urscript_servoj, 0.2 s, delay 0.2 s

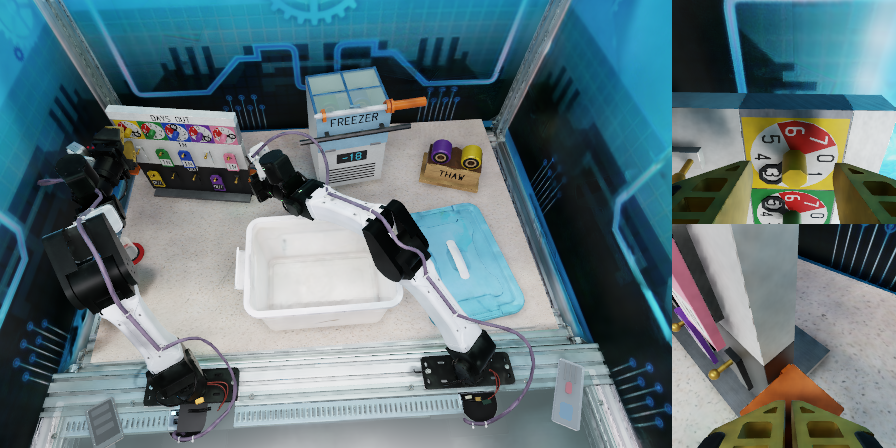R joints 45 144 119 -3 7 4, 500 171 111, 70 54 -47, 61 -79 -1, 0. L joints 28 110 67 42 36 -91, 525 467 243, 99 -14 -1, 1 0 100, 41. Camera -183 2 945, 53 -3 -85, -5 -100 0
servoj([0.7864, 2.5062, 2.0701, -0.0606, 0.1166, 0.0646]) # right
rq_move(255) # right
servoj([0.4816, 1.9184, 1.1742, 0.7411, 0.6257, -1.5806]) # left
rq_move(142) # left

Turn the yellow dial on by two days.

servoj([0.7868, 2.5135, 2.0871, -0.0967, 0.1199, 0.0653]) # right
servoj([0.4669, 1.9196, 1.1657, 0.7612, 0.5971, -1.5852]) # left
rq_move(246) # left
